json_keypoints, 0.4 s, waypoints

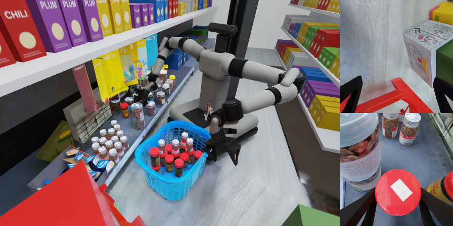R 408 -300 112, 75 28 -60, 43 -89 12, 51. L 341 422 210, -5 47 -88, -22 86 47, 89. Camera 781 687 761, -45 -69 -56, -84 55 0
{"right": {"points": [318.7, -333.9, 184.6, 392.8, -268.5, 107.8, 423.6, -332.1, 116.4]}, "left": {"points": [346.8, 365.2, 316.1, 328.5, 468.3, 236.0, 352.7, 374.8, 184.7]}}

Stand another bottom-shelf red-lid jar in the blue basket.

{"right": {"points": [280.3, -291.6, 192.0, 339.0, -216.0, 117.9, 360.3, -238.4, 118.4]}, "left": {"points": [346.9, 365.2, 316.2, 328.6, 468.5, 236.3, 353.0, 375.1, 184.9]}}
